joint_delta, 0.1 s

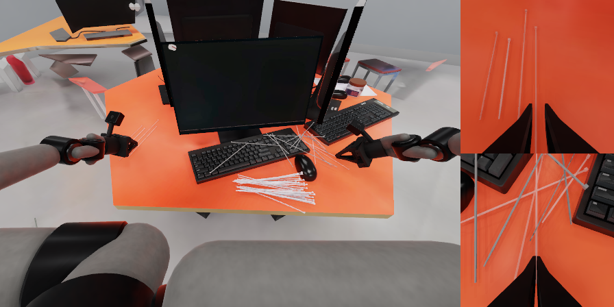R joints -72 62 -99 -72 65 -8 -36, 500 -328 15, 43 51 -74, 75 -66 -1, 1. L joints 36 110 30 -107 92 10 -13, 548 432 31, 76 -20 -62, -26 -97 0, 13. Torso joints 487. Base. Camera 64 61 476, 70 1 -72, 1 -100 -1

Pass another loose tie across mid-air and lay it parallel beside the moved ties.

R470521485489488526490499 L433346537452379639480514 B500500500
